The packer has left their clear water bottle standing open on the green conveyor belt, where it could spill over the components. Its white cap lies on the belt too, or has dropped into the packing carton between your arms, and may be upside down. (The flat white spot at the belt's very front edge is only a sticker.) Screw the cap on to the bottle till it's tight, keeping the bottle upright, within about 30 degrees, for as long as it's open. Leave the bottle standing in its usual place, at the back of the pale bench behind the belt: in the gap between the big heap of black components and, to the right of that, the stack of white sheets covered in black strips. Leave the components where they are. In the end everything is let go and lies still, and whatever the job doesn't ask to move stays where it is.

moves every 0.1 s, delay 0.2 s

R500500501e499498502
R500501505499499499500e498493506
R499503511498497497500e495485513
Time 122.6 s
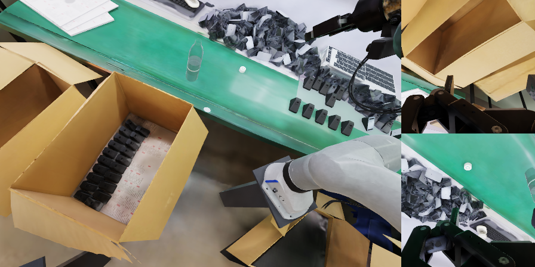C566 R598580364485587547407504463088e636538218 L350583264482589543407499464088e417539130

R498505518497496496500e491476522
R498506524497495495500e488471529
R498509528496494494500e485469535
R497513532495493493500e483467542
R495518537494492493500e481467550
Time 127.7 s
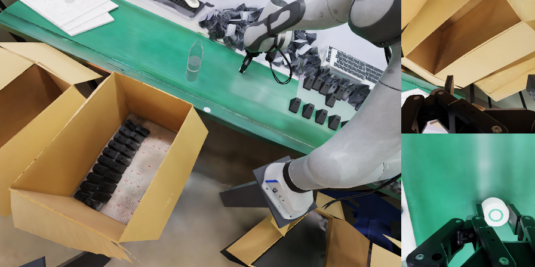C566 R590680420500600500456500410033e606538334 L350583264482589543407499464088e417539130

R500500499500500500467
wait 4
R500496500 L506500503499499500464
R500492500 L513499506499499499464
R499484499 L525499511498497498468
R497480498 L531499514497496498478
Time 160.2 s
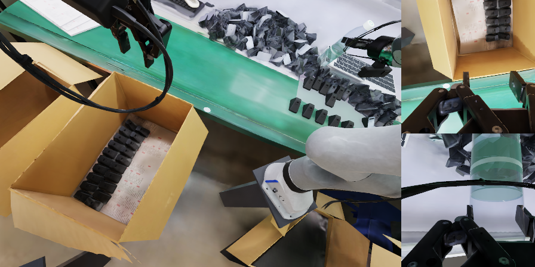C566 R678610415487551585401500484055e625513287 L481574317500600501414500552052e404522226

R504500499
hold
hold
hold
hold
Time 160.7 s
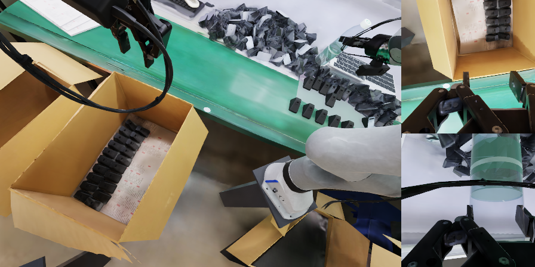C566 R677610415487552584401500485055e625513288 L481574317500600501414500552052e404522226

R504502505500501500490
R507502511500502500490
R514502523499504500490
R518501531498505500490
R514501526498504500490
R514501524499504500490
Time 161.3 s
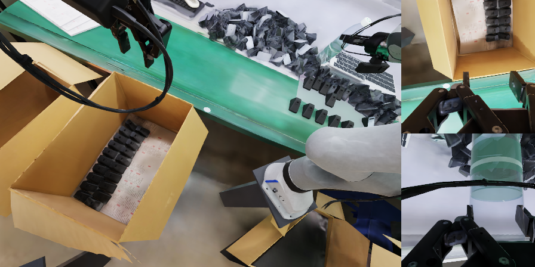C566 R681611421490553584401500488055e627514292 L481574317500600501414500552052e404522226

R516501524499505500490
R517500529499505500490
R516503531498505500490
R517502530498505500490
R518500528498504499490
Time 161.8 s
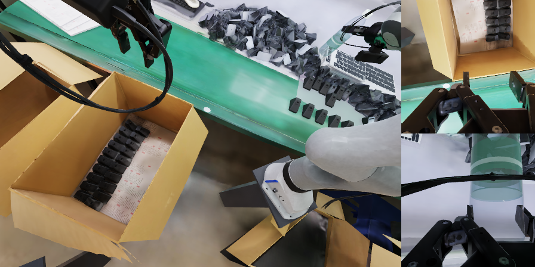C566 R690612436497555584400499497055e631519305 L481574317500600501414500552052e404522226

R517502529498504500490
R518502529498505500490
R517500528499505500490
R517502529498505500490
R518503529498505500490
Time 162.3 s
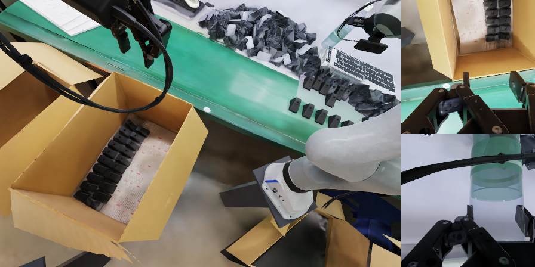C566 R698612449504557582400499505055e634525316 L481574317500600501414500552052e404522226

R518502529498505499490
R516507528499504499490
R516511528499503500490
R514511525
R512517522499501500490
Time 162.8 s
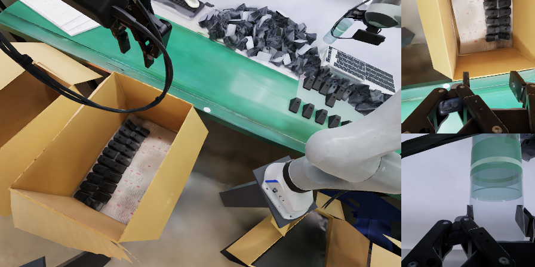C566 R706615464510559580401499513055e638536329 L481574317500600501414500552052e404522226

R509523519
R508523516
R506527511
R504527507
R502527505
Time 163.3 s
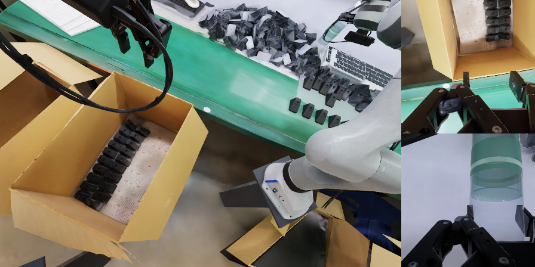C566 R711626473511560579401499514055e641548338 L481574317500600501414500552052e404522226

R502525504
R501518502
R501515501
R502514500
R501511501
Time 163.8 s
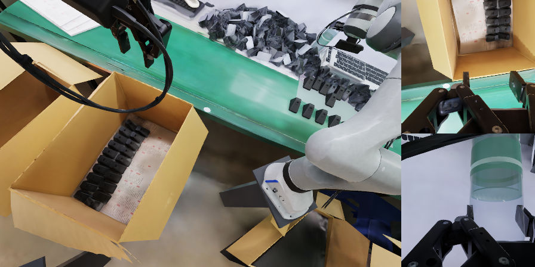C566 R711639474511560579401499514055e643555342 L481574317500600501414500552052e404522226

R500507501
R500506501
R501507500
R501508500
R501508501
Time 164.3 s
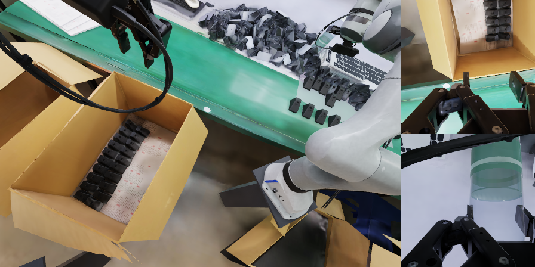C566 R711643474511560579401499514055e644557343 L481574317500600501414500552052e404522226

R501505501
R501502501
hold
hold
hold
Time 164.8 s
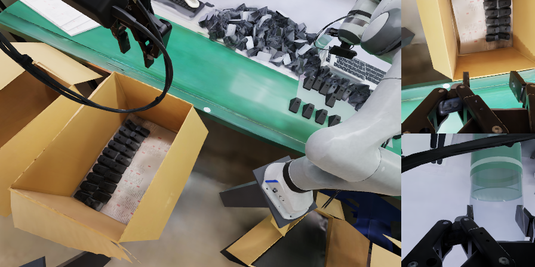C566 R711645474511560579401499514055e645559343 L481574317500600501414500552052e404522226

hold
R500503500
R500506499
R501507500
R501506500
R501505501
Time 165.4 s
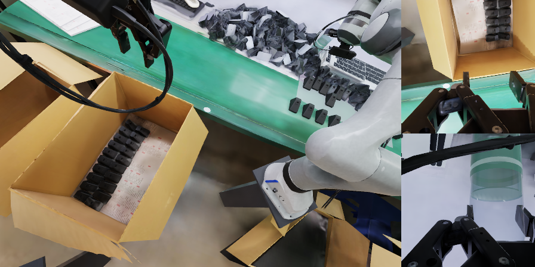C566 R711647474511560579401499514055e645559343 L481574317500600501414500552052e404522226

R500505500500501499490
R500508500
R500511500
R500500500
R500500500500500500490
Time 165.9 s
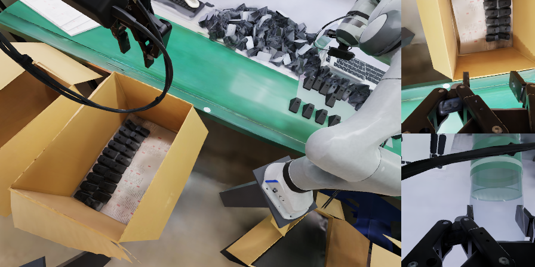C566 R712648474512559580401500515055e646560344 L481574317500600501414500552052e404522226

hold
hold
hold
R500501500500500500527
R500501500500500500527
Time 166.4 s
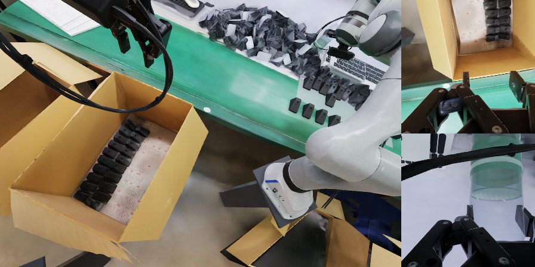C566 R712648475513559580401500515055e646561344 L481574317500600501414500552052e404522226

R500501500500500500527
R500501499500500500519
R500502499500500500510
hold
hold
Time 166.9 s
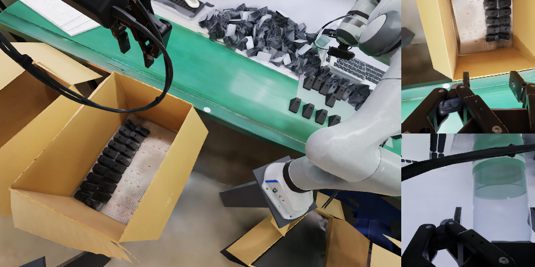C566 R712647475513559580401500515082e646561344 L481574317500600501414500552052e404522226

hold
hold
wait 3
R498494491
R497487483
R494475468
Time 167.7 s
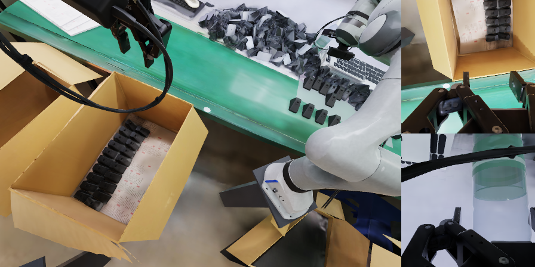C566 R712648474513559580401500515082e645559343 L481574317500600501414500552052e404522226

R493469460
R491469454
R491470455
R493477466
R494483475
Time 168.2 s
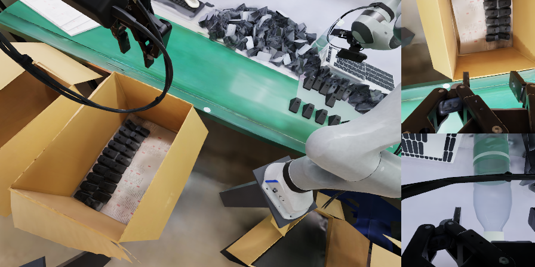C566 R709633455513559580401501516082e643541331 L481574317500600501414500552052e404522226

R497494489
R498500496
hold
hold
hold
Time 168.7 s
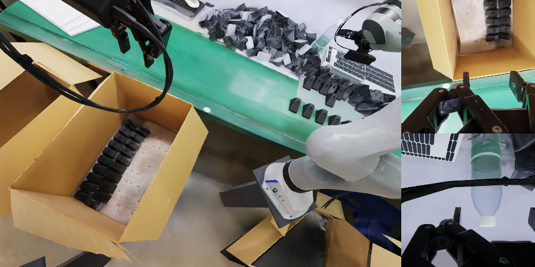C566 R707629448513559580401500515082e641533324 L481574317500600501414500552052e404522226

hold
hold
hold
hold
hold
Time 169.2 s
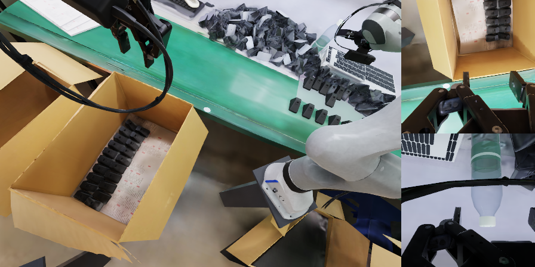C566 R707628449513559580401500515082e641533324 L481574317500600501414500552052e404522226

hold
hold
hold
hold
hold
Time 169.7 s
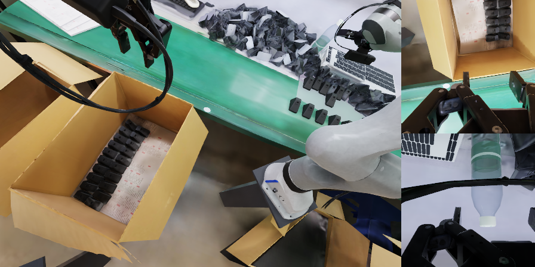C566 R707628449513559580401500515082e641533324 L481574317500600501414500552052e404522226

hold
hold
hold
hold
hold
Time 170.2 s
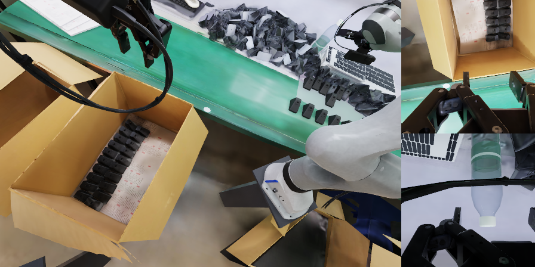C566 R707629449513559580401500515082e641533324 L481574317500600501414500552052e404522226

done
